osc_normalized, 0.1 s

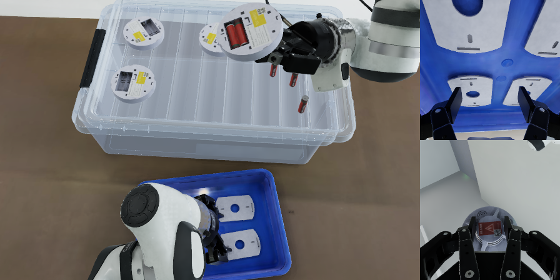R 431 -18 452, -52 73 44, -78 -62 12, 45. L 265 9 27, 17 -38 -91, 96 27 7, 76. Camera 1 13 910, 50 4 -87, 7 -100 -1

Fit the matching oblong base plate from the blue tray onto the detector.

[-0.013, 0.000, 0.005, 0.000, 0.000, 0.000, 0.88, -0.009, -0.021, 0.003, -0.003, 0.001, -0.005, -0.73]
